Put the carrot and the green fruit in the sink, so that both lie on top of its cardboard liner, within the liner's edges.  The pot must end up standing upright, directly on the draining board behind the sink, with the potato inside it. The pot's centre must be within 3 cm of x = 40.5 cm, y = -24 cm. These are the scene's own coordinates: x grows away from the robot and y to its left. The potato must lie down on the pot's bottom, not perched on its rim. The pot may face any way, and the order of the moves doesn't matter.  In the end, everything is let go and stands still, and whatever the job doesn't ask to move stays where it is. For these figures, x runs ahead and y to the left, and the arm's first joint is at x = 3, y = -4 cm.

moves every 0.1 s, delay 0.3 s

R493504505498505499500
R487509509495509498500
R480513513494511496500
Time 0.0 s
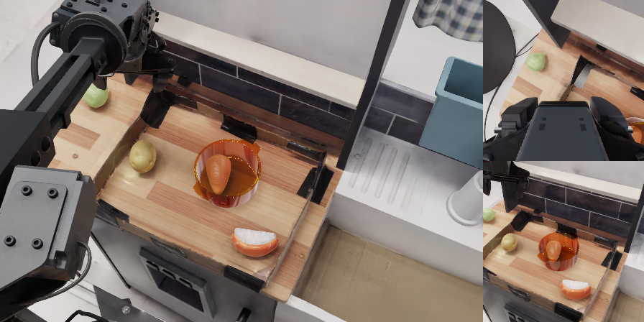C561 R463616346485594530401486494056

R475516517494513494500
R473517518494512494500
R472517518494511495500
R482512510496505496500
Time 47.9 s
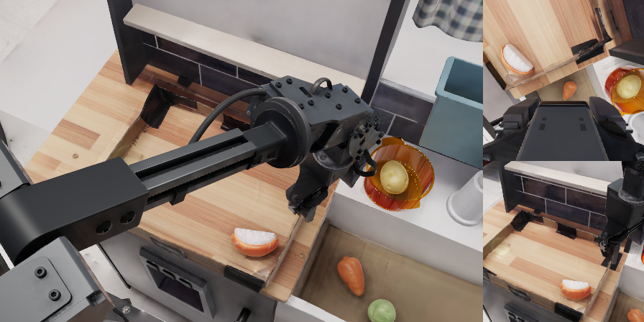C561 R518618309508600506424510436053

R491497498
R493498498
R496499498
R498499498
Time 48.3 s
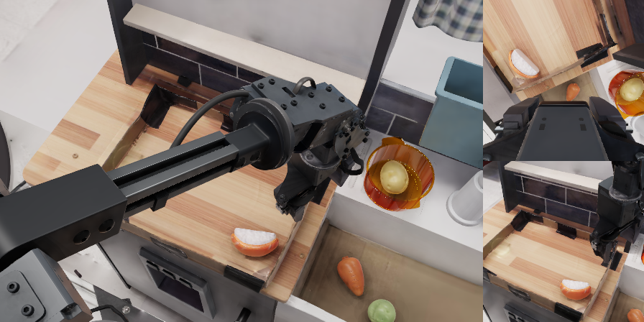C561 R515617309508599507424510436053

R498499498
R498499498
hold
hold
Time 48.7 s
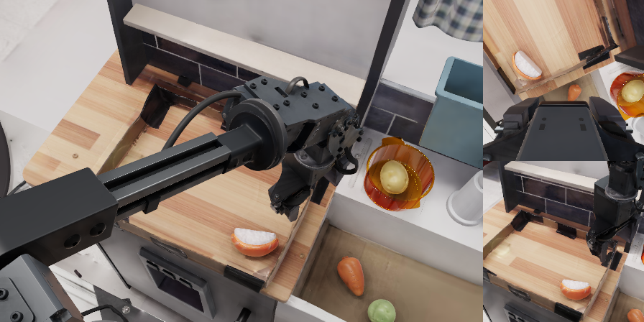C561 R514617309508599507424510436053

hold
hold
hold
hold
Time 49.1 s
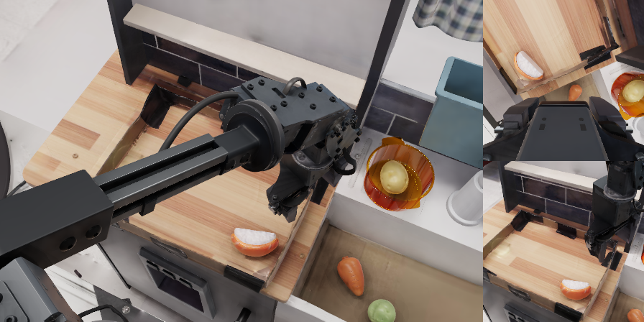C561 R513617309508600507424510436053

hold
hold
hold
hold
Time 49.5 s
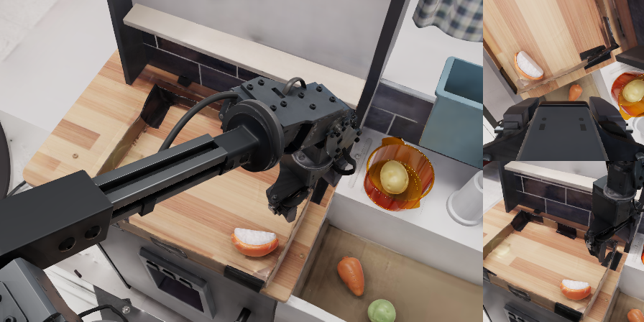C561 R513617309508599507424510436053

hold
hold
hold
hold
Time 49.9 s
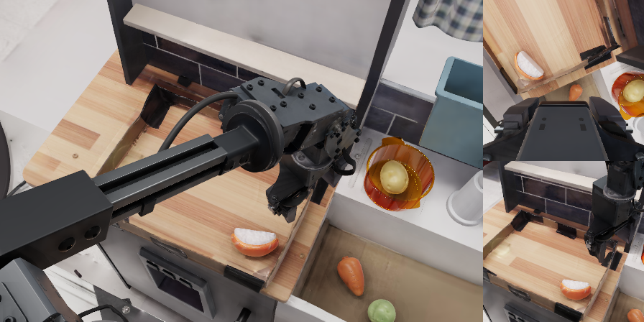C561 R513617309507600506424510436053

done
